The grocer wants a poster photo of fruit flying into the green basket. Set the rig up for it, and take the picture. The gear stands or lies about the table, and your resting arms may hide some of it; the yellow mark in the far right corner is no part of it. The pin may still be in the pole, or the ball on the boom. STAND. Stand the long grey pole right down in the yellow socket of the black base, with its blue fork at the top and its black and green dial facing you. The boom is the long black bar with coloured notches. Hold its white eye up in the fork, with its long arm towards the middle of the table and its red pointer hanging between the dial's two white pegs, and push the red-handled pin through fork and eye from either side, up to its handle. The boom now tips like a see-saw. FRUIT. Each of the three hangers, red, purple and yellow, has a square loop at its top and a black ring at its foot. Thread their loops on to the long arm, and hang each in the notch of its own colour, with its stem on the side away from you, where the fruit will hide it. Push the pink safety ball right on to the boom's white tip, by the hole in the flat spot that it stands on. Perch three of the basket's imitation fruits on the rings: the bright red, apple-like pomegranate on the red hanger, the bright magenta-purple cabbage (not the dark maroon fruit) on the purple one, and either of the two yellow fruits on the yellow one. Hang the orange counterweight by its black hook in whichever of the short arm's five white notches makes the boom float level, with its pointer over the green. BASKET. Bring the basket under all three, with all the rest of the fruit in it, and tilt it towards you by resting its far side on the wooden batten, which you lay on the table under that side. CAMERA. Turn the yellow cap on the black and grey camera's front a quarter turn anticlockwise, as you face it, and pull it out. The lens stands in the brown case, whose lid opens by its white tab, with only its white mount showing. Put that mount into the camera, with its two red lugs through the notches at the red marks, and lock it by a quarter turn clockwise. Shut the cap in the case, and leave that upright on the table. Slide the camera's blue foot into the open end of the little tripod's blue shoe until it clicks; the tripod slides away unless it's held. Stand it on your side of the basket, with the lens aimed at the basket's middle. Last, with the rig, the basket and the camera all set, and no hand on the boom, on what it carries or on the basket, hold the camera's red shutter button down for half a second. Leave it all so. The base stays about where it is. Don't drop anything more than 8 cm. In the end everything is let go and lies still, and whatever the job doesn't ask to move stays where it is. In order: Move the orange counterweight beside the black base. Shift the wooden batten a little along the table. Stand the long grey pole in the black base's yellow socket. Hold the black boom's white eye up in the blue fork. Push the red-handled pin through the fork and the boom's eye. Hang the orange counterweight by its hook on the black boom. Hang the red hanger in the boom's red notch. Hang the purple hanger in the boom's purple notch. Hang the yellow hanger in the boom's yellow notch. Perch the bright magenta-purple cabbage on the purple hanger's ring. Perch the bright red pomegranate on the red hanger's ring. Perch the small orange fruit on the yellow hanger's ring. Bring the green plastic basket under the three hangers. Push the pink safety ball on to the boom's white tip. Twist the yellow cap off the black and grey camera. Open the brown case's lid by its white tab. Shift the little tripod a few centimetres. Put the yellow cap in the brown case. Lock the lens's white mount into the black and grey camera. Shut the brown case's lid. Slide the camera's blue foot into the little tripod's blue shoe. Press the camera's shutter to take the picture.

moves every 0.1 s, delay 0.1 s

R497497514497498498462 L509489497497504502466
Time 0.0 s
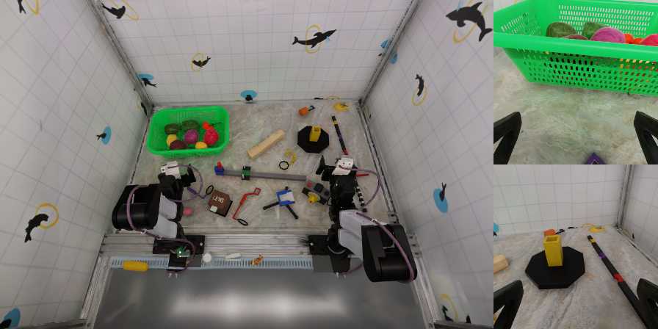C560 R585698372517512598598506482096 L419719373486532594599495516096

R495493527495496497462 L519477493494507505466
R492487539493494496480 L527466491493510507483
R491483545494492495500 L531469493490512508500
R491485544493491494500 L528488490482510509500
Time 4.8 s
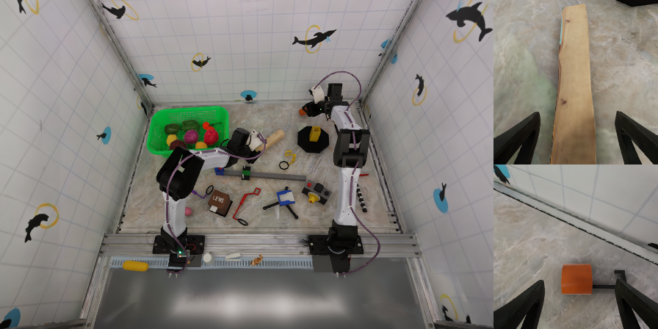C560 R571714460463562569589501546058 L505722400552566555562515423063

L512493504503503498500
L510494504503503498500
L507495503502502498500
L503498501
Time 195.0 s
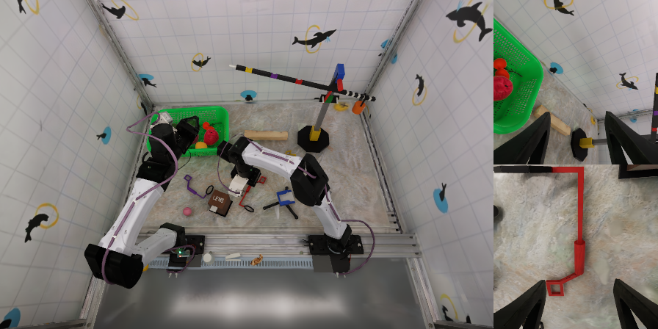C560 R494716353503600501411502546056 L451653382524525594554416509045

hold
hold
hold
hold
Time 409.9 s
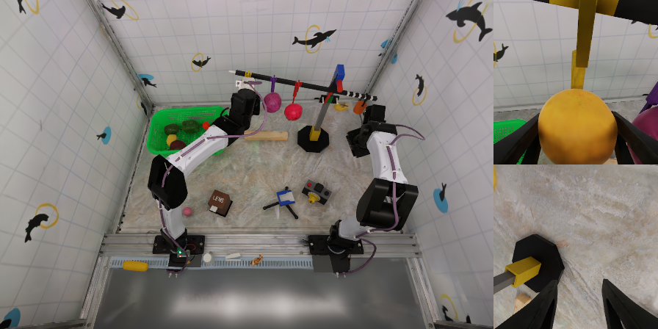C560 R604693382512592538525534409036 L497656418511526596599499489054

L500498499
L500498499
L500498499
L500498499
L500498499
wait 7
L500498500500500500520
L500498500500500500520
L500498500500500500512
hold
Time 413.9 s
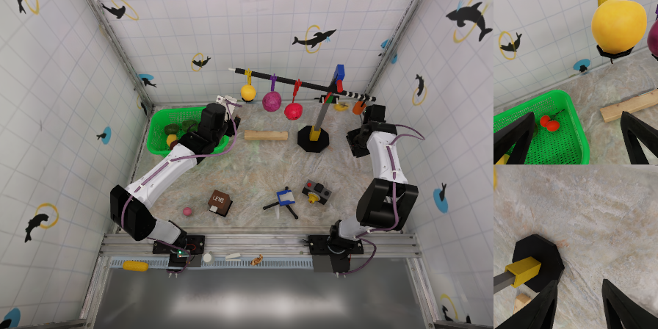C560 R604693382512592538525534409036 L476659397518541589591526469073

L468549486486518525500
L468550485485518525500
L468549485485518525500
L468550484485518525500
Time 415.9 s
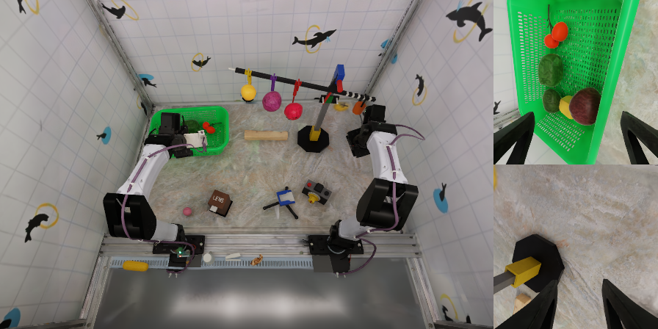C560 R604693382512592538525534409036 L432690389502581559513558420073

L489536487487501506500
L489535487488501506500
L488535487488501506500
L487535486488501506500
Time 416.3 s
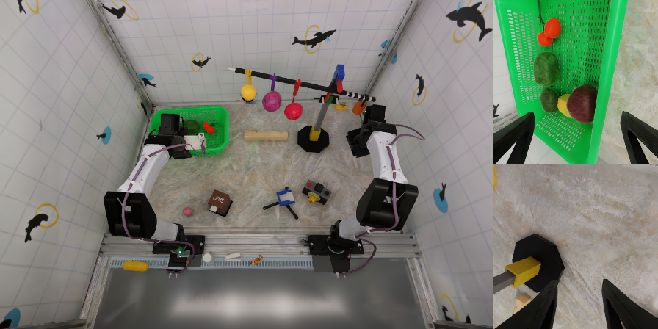C560 R604693382512592538525534409036 L431692389501582557509557418073

L488534487488500505500
L491532488489499504500
L493531488489499503500
L493530488489498502500
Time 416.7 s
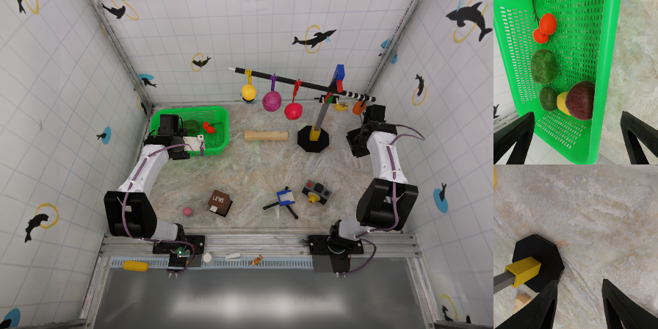C560 R604693382512592538525534409036 L430693388499582557506557418073

L494530488489498502500
L494530488489498502500
L494526489490498502500
L496516492494499501500
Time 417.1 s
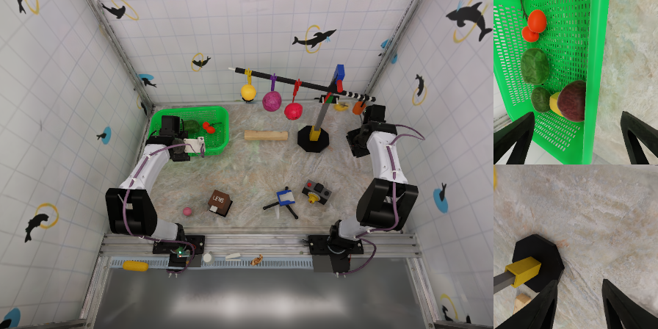C560 R604693382512592538525534409036 L429699387497586550506550414073

L498505496
hold
hold
hold
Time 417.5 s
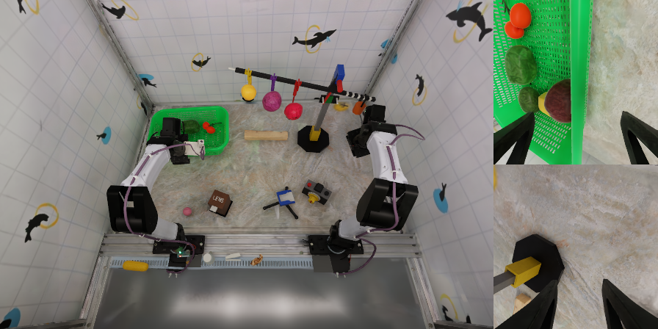C560 R604693382512592538525534409036 L428700386497587548506548413073

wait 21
L500511507500500500488
L500521512500500500488
L500524515500500500493
L500526519
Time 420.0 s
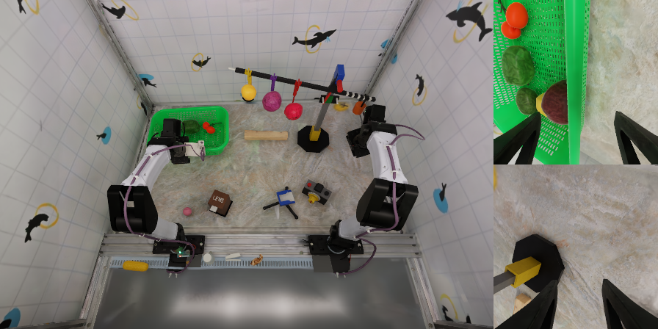C560 R604693382512592538525534409036 L428703386497588548506548412061

L499525520
L499522520
L499519518
L499517516
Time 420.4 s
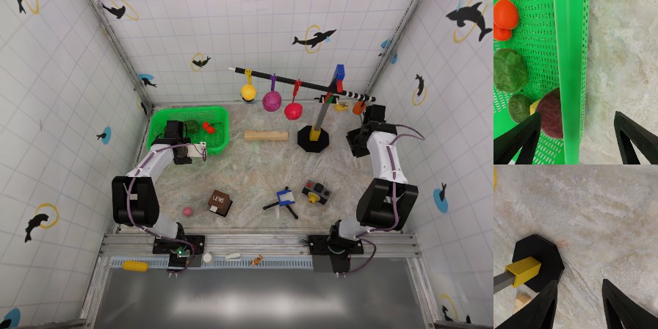C560 R604693382512592538525534409036 L428709389497588547505547412061

L499515514
L498516513
L498516513
L498514511
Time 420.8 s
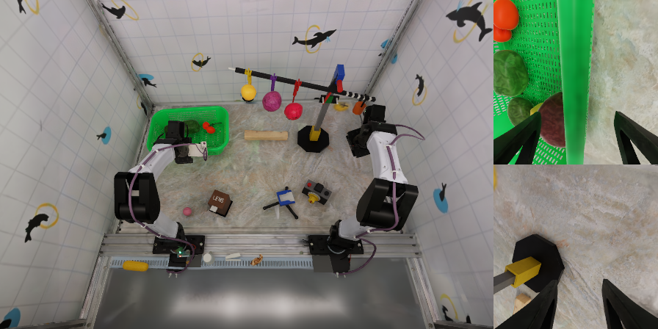C560 R604693382512592538525534409036 L428711391496588548506548413061

L499513510
L500513509
L499513508
L499512507
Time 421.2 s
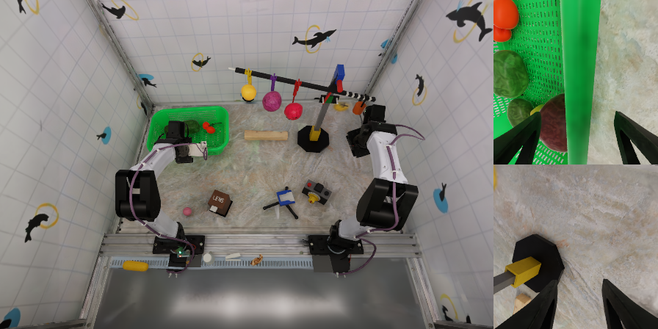C560 R604693382512592538525534409036 L428712392496587549506549413061

L499511506
L499510507
L500510506
L500510506
L500508505
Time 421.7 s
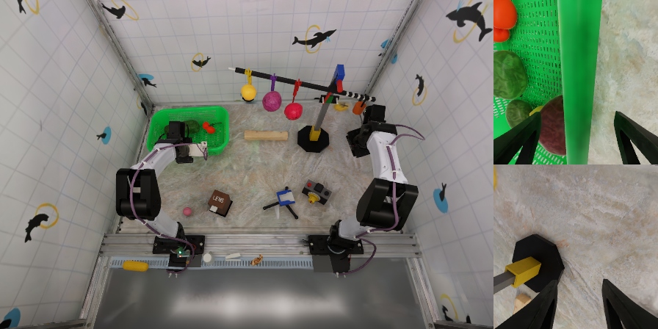C560 R604693382512592538525534409036 L428714393496588548505548413061

L500504504
L500500503
hold
hold
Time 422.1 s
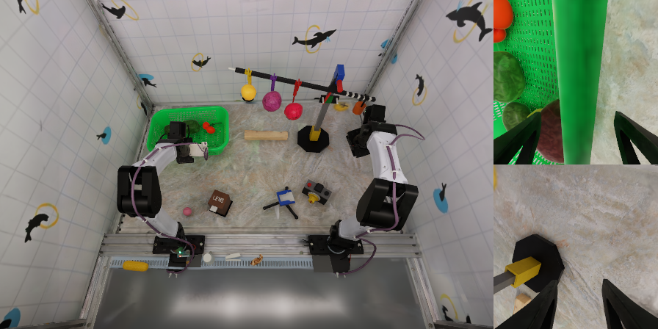C560 R604693382512592538525534409036 L428715394496588548506548413061

L500500500500501499460
L500500500500501499460
L501500500500501499460
L502500500500501499478
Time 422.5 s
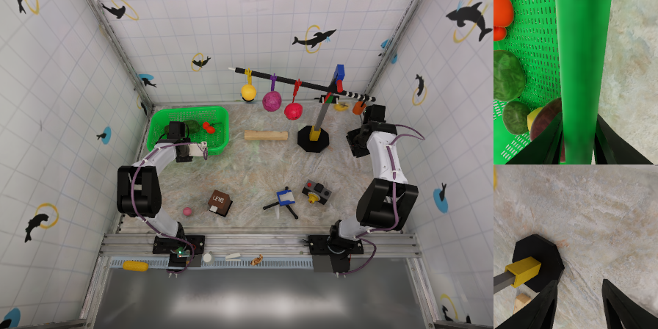C560 R604693382512592538525534409036 L427715394496587548506548413013

L502500500500501499488
L502500500500501499488
L502500500500501499488
L502500500
L502500500
L502500500
L502500500
L502500500
L502500500
L502500500
L502500500
L502500500
L502500500
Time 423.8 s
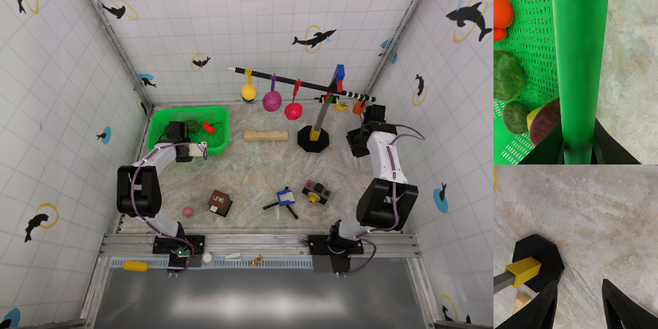C560 R604693382512592538525534409036 L427715394497587548505548413013

hold
hold
hold
hold
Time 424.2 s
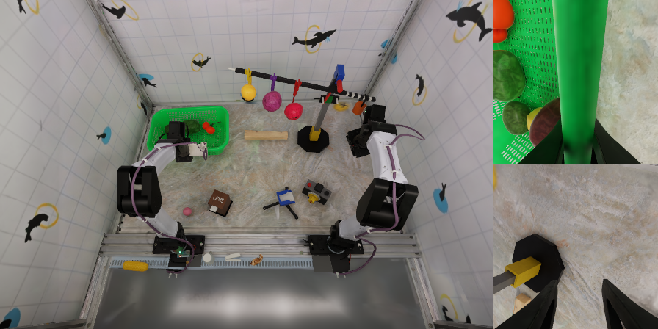C560 R604693382512592538525534409036 L427715394497587548505548413013

hold
L501499493501499500490
L500498488502499500490
L499497488
L498494487505499499490
L497490487507498499490
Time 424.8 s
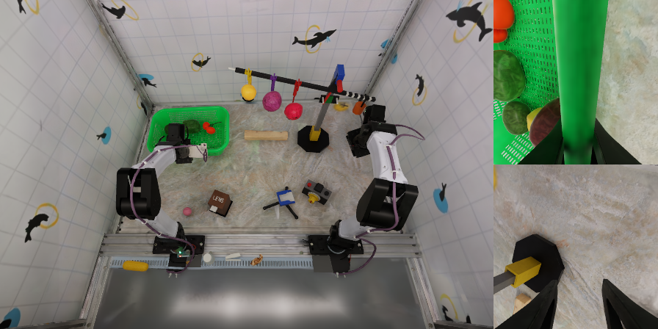C560 R604693382512592538525534409036 L427715393497586551504551414013

L498487488510498499490
L498483493511497499490
L497481500512496499490
L496478506513496499490
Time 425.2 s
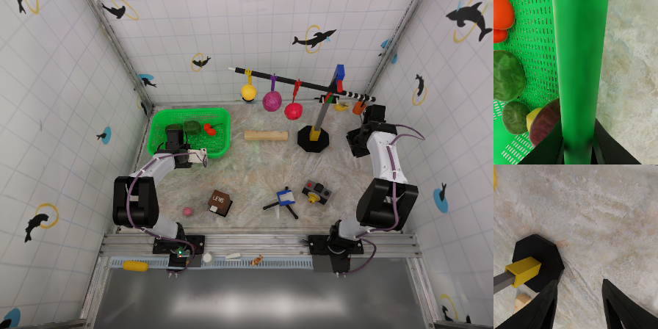C560 R604693382512592538525534409036 L428715388499584555502555416013

L496477509512496499490
L496476511512496499490
L496477512511496499490
L496476512511496499490
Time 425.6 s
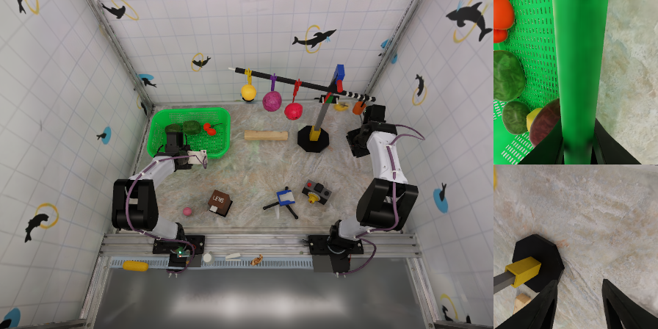C560 R604693382512592538525534409036 L428715388499582557502557418013

L496477512511496499490
L496476512511496499490
L496476512511496499490
L495477511511496499490
L495478511510496500490
L494480511509496502490
L493483511508497503490
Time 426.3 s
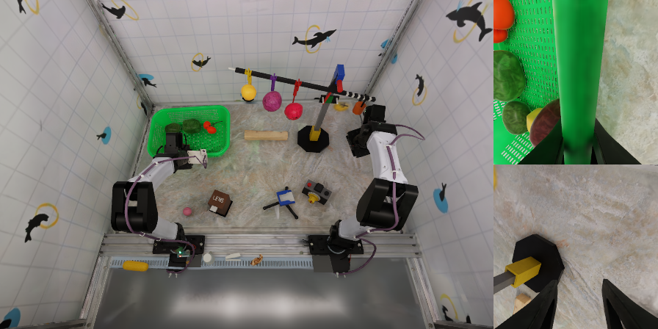C560 R604693382512592538525534409036 L429713388502580560506560420013

L493487509506497503490
L494492506503498503490
L494495503502498503490
L495497502
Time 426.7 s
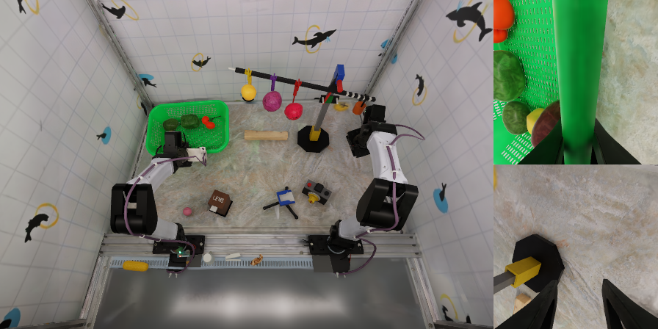C560 R604693382512592538525534409036 L428711390500577564506564423013

L497497502
L499497502
L500498502
L501498502
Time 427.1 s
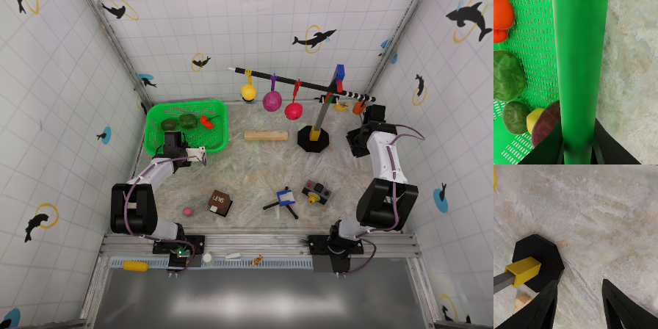C560 R604693382512592538525534409036 L427710390498577564506564423013

L501498501
L501498501
L501498501
L501498501
L501498501
L501498501
L501498501
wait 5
L514501498
L527502495500501500490
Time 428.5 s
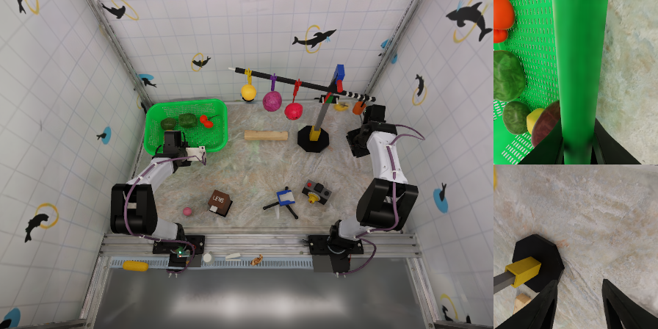C560 R604693382512592538525534409036 L427710390498576564506564424013

L535503493501501500490
L538505491
L533508490501498498490
L529513488500496499490
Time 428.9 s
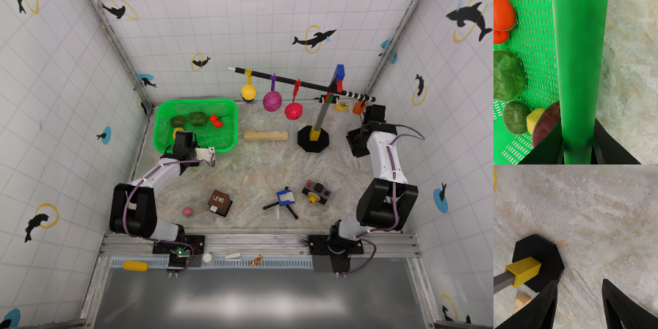C560 R604693382512592538525534409036 L439708390501575567501567425013

L529515487499495499490
L530516486498495500490
L530518486498495500490
L530520486498495501490
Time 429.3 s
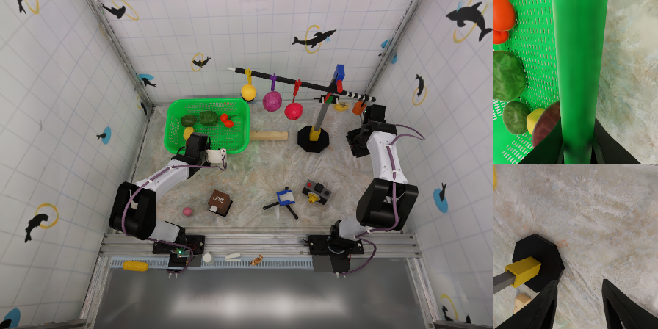C560 R604693382512592538525534409036 L452707388504572569501569427013

L531521488497494501490
L532524489496494502490
L534524491496494503490
L534521492497494503490
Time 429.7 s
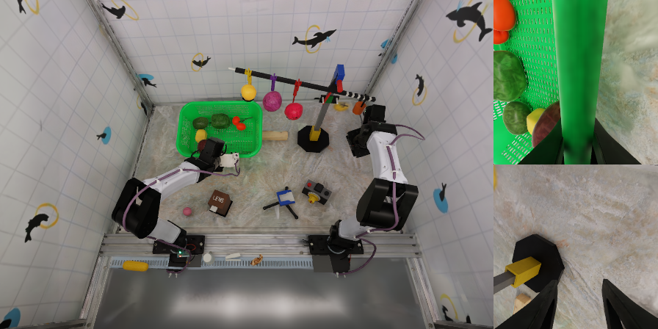C560 R604693382512592538525534409036 L465709384507572569500569428013

L532519492497494503490
L530520491497494504490
L527522490496493505490
L525523489495493507490
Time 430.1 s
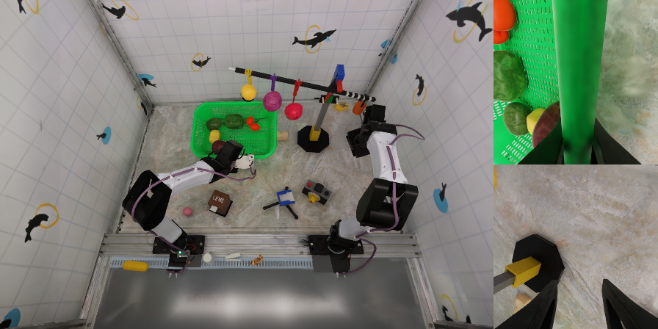C560 R604693382512592538525534409036 L482708383511570570501571429013

L522524488495494508490
L519524488495494509490
L517525488495494509490
L517525488495494510490
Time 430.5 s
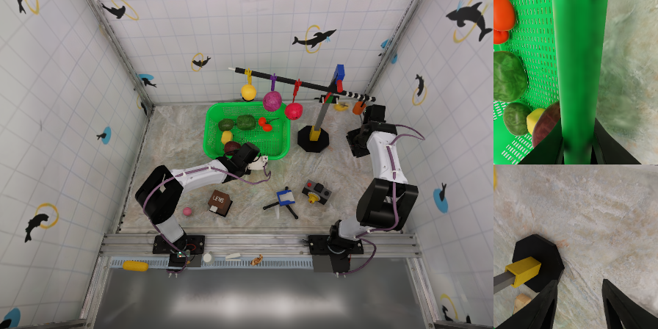C560 R604693382512592538525534409036 L494708381512570570501571429013

L516526488495494510490
L515526488495494511490
L511526488496494511490
L509527489496494512490
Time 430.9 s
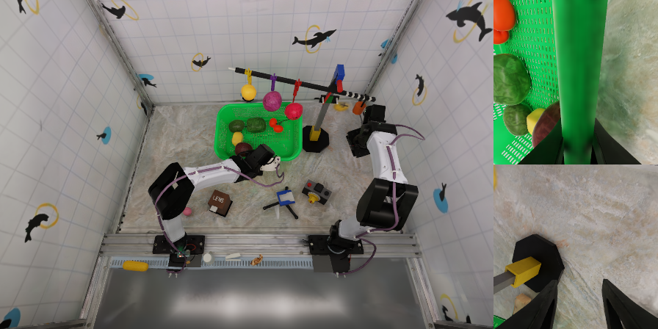C560 R604693382512592538525534409036 L506708380514571569502570428013

L505528489496494512490
L502528491496494513490
L494528492497494513490
L491528493497495513490
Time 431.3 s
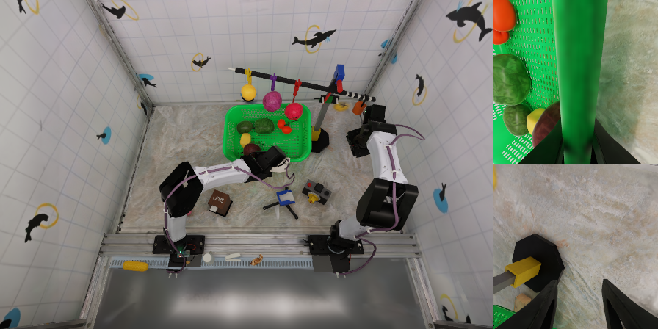C560 R604693382512592538525534409036 L515708378515571569502569428013

L489528493497495513490
L488528494497495513490
L489529494497495513490
L489530493497495513490
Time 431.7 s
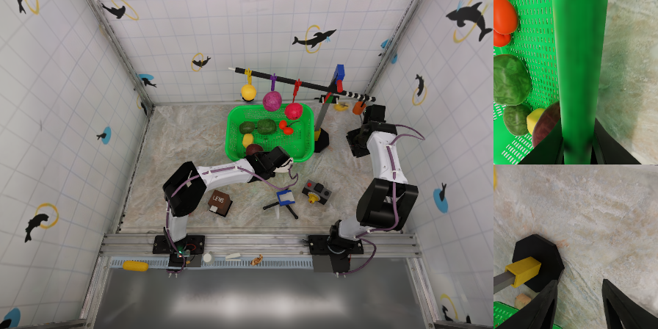C560 R604693382512592538525534409036 L517707377515571568503569428013

L487532495497495514490
L484534496496495514490
L481535496496495514490
L480534497496495513490
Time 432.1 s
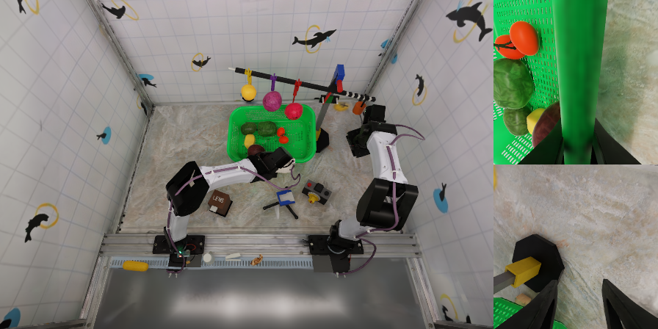C560 R604693382512592538525534409036 L519709377514572568502568427013

L480533497496495513490
L480533497496495513490
L481533496496495513490
L481532496496495513490
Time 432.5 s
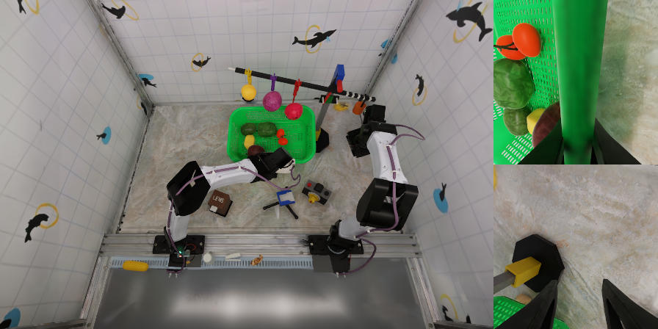C560 R604693382512592538525534409036 L518710377514573568502568427013

L481531496496495512490
L481530496497495512490
L481529496497496512490
L482526496497496512490
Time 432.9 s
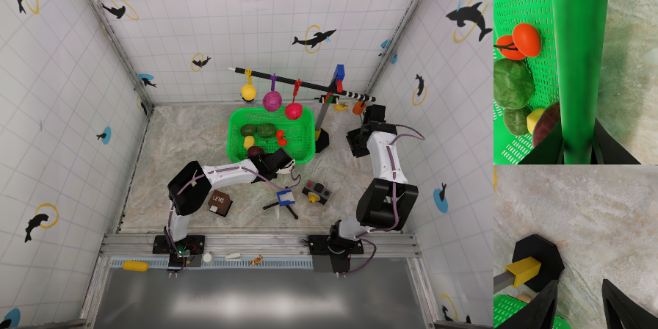C560 R604693382512592538525534409036 L518712377512573567502567426013

L483519497498497510490
L488511497498498506490
L492507497498499503490
L495506497
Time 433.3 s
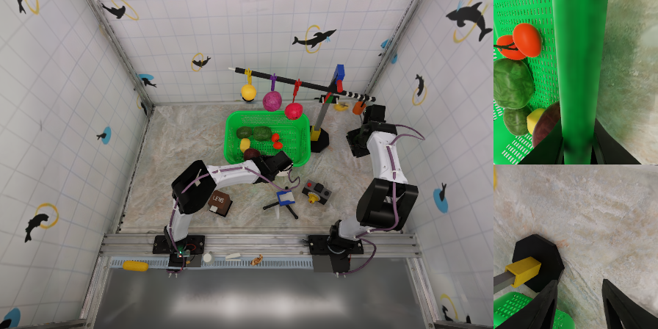C560 R604693382512592538525534409036 L515716377504574567499567425013

L497505497
L498505497
L498505497
L498505497
L498505498
L498504498
L499504498
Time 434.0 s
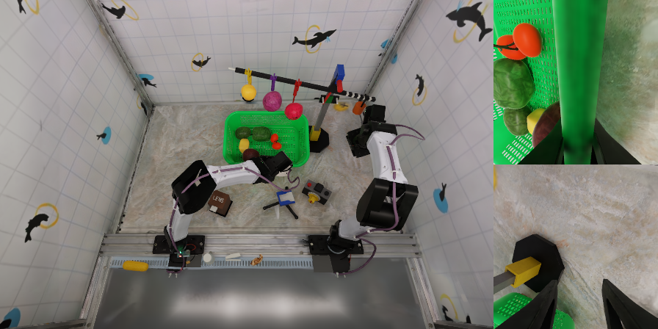C560 R604693382512592538525534409036 L514716377503574567498567426013

L500503497
L501503498
L501503498
L501502498
L501502498
L502502498
L502502498
L502502498
L501502498
L501502498
L501502498
L501501499
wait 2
L501501499
hold
L501501499
L501501499
L501501499499500500538
L501501499499500500538
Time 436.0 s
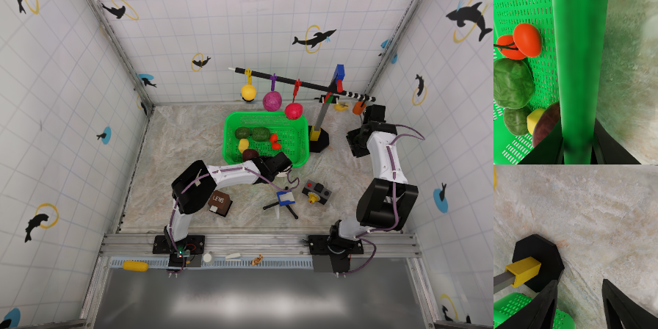C560 R604693382512592538525534409036 L514717376503575566498566425023

L500500500500500501527
L498497503502500503500
L497497504503500503500
L497497504503500503500
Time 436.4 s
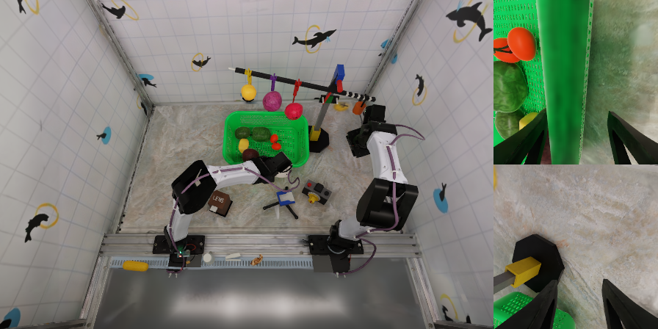C560 R604693382512592538525534409036 L515718376505577564500564423050

L498495502503500503500
L499493500503501503500
L499488496503501502500
L499484491503501502500
L499475483502501502500
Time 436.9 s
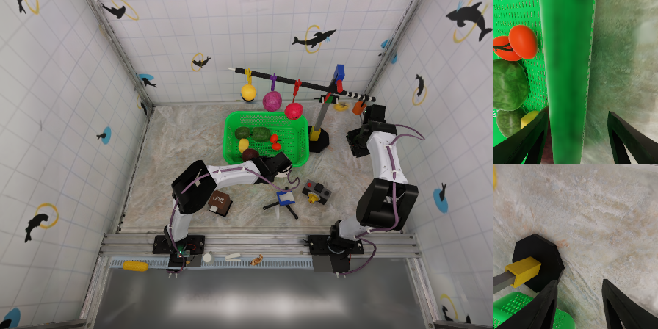C560 R604693382512592538525534409036 L514717376504576565499565424050

L498467477
L495458474502499499500
L493449475502496496500
L486453477500492494500
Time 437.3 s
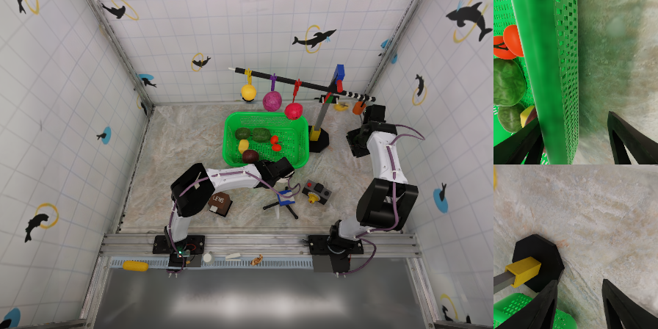C560 R604693382512592538525534409036 L514715369501577563495563423050

L479460481497488493500
L470470486495483492500
L464476488492480490500
L462480488490477488500
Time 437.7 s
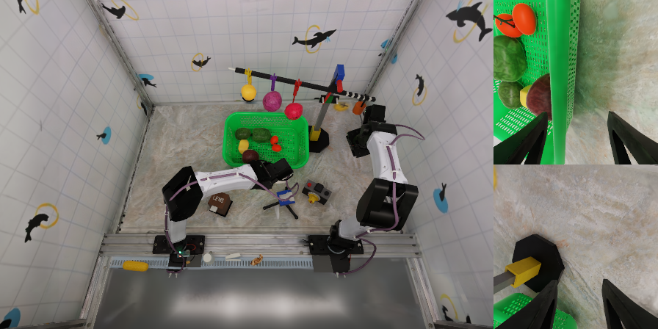C560 R604693382512592538525534409036 L508708363498580560505560421050

L458484488489476487500
L456488485488475488500
L456491482487475489500
L459490480487475489500
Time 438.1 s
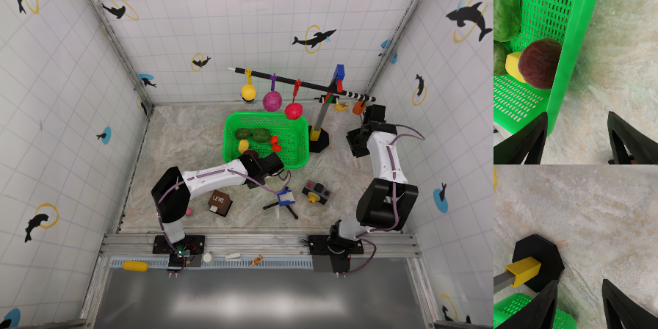C560 R604693382512592538525534409036 L498705361494585552530552420050

L460490479487474488500
L461489478488474488500
L461489478488474489500
L463489477488474489500
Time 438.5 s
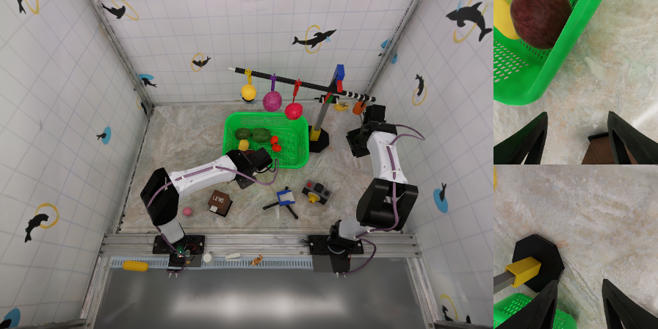C560 R604693382512592538525534409036 L488704357491591540553539425050

L463489477488474489500
L463490477488474489500
L463491477488474489500
L464492477487475490500
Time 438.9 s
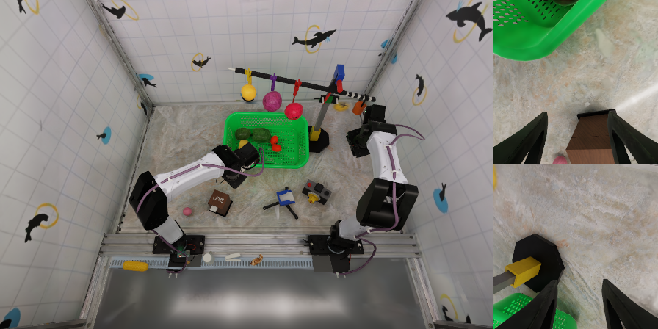C560 R604693382512592538525534409036 L478703354491595529574526438050

L465493477487475490500
L465494478487475490500
L465495478488475490500
L464496478488475490500
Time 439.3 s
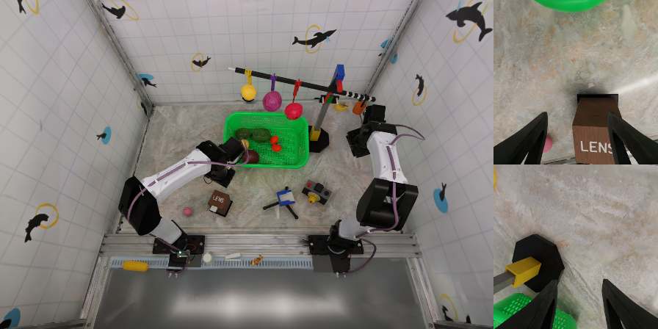C560 R604693382512592538525534409036 L467702351493598517590513458050

L465498478488476490500
L466500478488476491500
L466502478487476491500
L467504478487476491500
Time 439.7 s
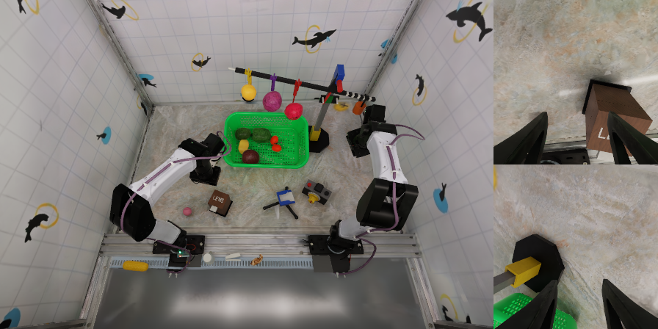C560 R604693382512592538525534409036 L455703349498600506598503483050

L467505478488477491500
L470506476488478491500
L472506476488478490500
L474507475488478490500
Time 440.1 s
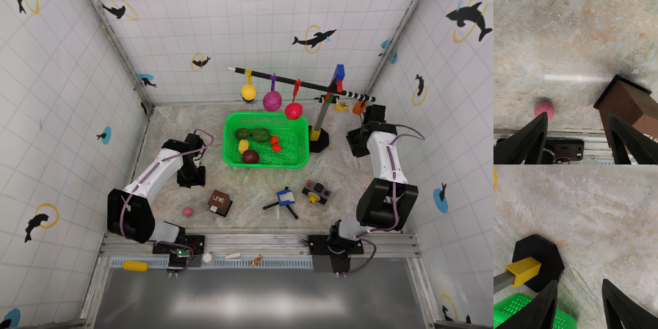C560 R604693382512592538525534409036 L443707346503600496599497510050

L476508475487478490500
L480508473487479490500
L482507473487479490500
L486508473486479490500
